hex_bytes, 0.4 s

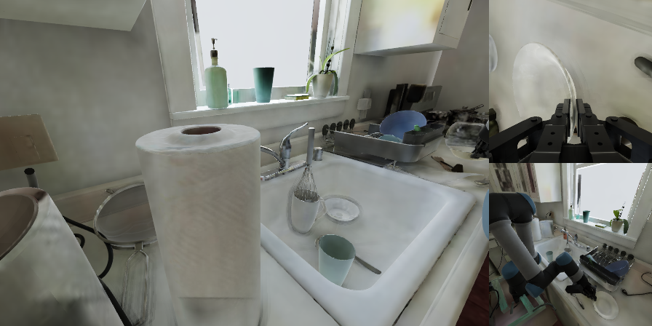R 846 260 679, 37 76 54, -43 65 -62, 6. Camera 521, -1 38 93, 100 2 0

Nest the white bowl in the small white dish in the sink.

8007FE803800800800FFF
